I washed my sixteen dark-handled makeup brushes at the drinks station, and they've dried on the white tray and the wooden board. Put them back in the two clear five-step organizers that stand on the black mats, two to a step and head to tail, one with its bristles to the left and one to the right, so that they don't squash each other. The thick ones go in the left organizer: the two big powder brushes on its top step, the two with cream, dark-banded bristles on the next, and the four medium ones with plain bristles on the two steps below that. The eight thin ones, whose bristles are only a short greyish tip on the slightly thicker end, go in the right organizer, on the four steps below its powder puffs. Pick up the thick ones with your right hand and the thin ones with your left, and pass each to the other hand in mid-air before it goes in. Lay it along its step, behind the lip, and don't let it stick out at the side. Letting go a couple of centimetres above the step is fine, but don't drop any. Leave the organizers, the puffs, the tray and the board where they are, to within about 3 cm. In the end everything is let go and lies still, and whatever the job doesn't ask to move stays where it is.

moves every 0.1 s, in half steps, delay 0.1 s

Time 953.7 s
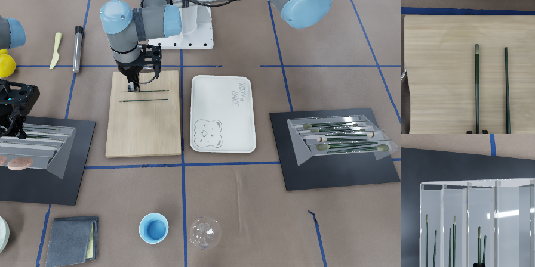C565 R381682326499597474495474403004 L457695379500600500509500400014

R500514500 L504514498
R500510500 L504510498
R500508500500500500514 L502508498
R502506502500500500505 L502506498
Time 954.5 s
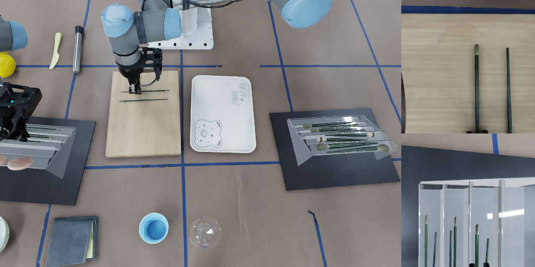C565 R381684326499597474495474403011 L457697379500600500509500400011

R500482502 L500498500500500500492
R498480502
R498474502 L500488500
R498468502 L500478500
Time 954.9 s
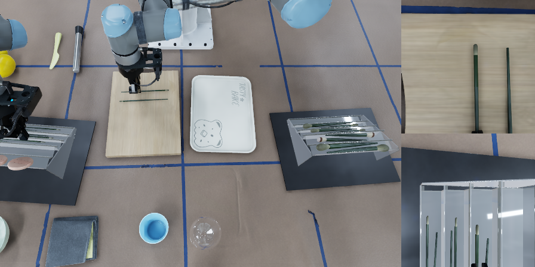C565 R381683326499597474495474403009 L457697379500600500509500400003

R498462504 L500470500
R498458504 L500466500
R496464504500500500523 L502470498
R496470504500500500523 L502476496
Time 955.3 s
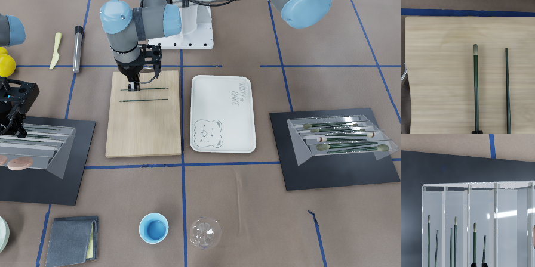C565 R381679327499597474495474403009 L457694379500600500509500400003

R496478502500500500523 L502484496
R498486502500500500523 L502490496
R498490500500500500514 L502494498
R498494500 L502496498
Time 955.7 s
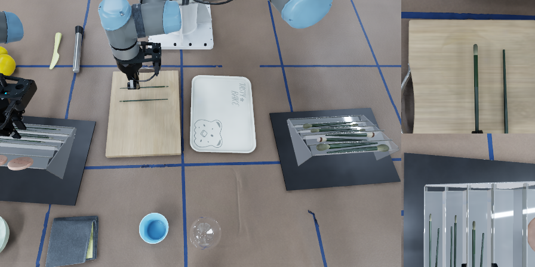C565 R381677327499597474495474403031 L457692379500600500509500400003

R498494500
R498496500
R498496500
hold
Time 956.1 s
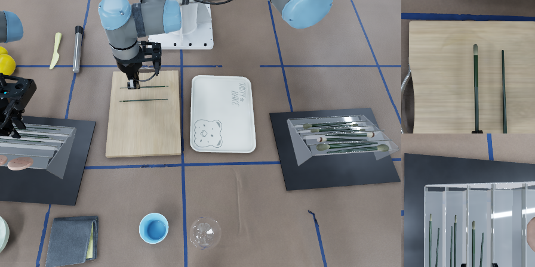C565 R381676327499597475495474403032 L457691379500600500509500400003

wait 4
R504500500500502500500
R520498503504508494500
R542494506511520487500
R570486511517532479500
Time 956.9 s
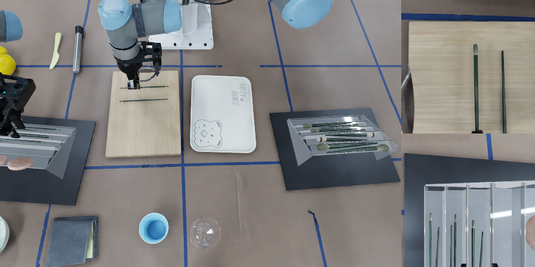C565 R382676327499597475494475403032 L457691379500600500509500400003

R595478515525546471500
R617468520534558466500
R637456525540566462500
R653442530548574462500
